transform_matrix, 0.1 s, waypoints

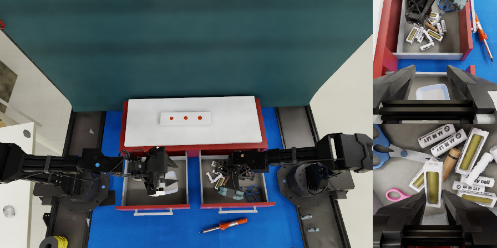R 31 -168 63, -5 -10 -99, 28 95 -11, 19. L 2 68 245, 2 -76 -65, -100 -2 -1, 41. Camera -158 30 1012, 41 0 -91, -2 -100 0
right matrix: -0.960 0.276 -0.050 0.031 0.280 0.955 -0.100 -0.168 0.020 -0.110 -0.994 0.063; gripper: 0.019
left matrix: 0.007 -1.000 0.019 0.002 -0.647 -0.018 -0.762 0.068 0.762 -0.007 -0.647 0.245; gripper: 0.041

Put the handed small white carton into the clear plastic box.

right matrix: -0.951 0.306 -0.040 0.030 0.307 0.951 -0.042 -0.154 0.025 -0.052 -0.998 0.090; gripper: 0.005
left matrix: 0.006 -1.000 0.018 0.002 -0.640 -0.017 -0.768 0.061 0.768 -0.007 -0.640 0.245; gripper: 0.040
